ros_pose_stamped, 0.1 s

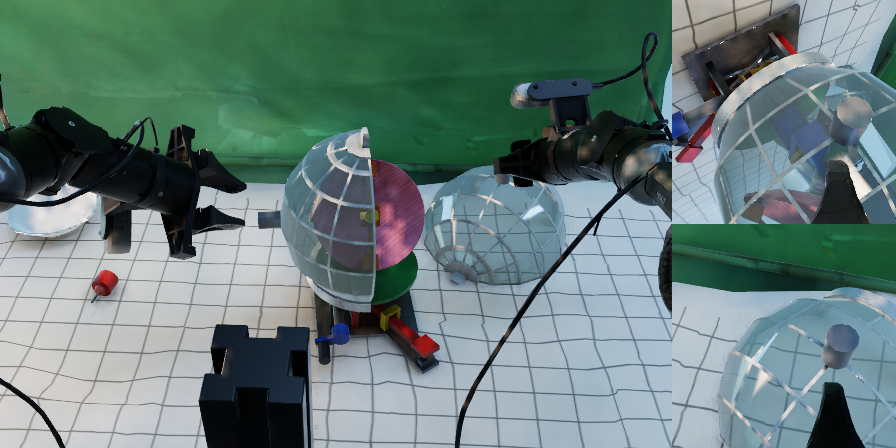R 554 -236 172, 76 17 -63, 23 -97 1, 41. L 421 124 193, 48 -60 -65, 85 12 52, 35. Camera -228 -36 718, 76 5 -64, 6 -100 0
right_pose: {position: {x: 0.5538, y: -0.2361, z: 0.1725}, orientation: {x: -0.897, y: -0.104, z: -0.428, w: 0.046}}
right_gripper: {position: 0.0413}
left_pose: {position: {x: 0.4214, y: 0.1242, z: 0.1929}, orientation: {x: 0.663, y: 0.619, z: -0.031, w: 0.420}}
left_gripper: {position: 0.0351}

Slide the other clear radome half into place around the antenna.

right_pose: {position: {x: 0.5545, y: -0.2315, z: 0.1667}, orientation: {x: -0.899, y: -0.107, z: -0.422, w: 0.056}}
right_gripper: {position: 0.0416}
left_pose: {position: {x: 0.4214, y: 0.1240, z: 0.1930}, orientation: {x: 0.663, y: 0.619, z: -0.031, w: 0.420}}
left_gripper: {position: 0.0356}
